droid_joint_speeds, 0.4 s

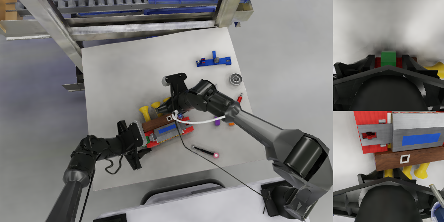R joints 36 120 -95 10 52 24, 370 20 27, 18 30 -94, -18 95 27, 17. L joints -7 92 -44 -52 48 107, 269 137 22, 10 -60 -79, 98 20 -2, 50. Camera 161 84 750, 27 -6 -96, -19 -98 1

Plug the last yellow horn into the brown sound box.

[-0.02, 0.01, -0.01, 0.03, 0.01, -0.02, 0.57, 0.00, 0.00, 0.02, -0.01, -0.01, 0.01, 0.24]
